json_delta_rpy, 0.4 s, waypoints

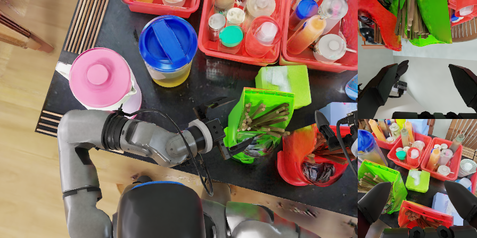R 191 -341 340, 79 16 -59, 17 -98 -3, 82. L 190 -154 318, 31 -87 -39, 95 31 6, 80. Camera 89 -22 1031, 16 -2 -99, -10 -100 0

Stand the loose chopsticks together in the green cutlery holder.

{"right": {"position": {"x": 0.0, "y": 0.0, "z": 0.2}, "rotation": {"roll": 0.1, "pitch": 0.0, "yaw": 0.0}}, "left": {"position": {"x": -0.1, "y": 0.0, "z": -0.7}, "rotation": {"roll": 0.2, "pitch": 0.5, "yaw": -0.1}, "grip": 1.00}}
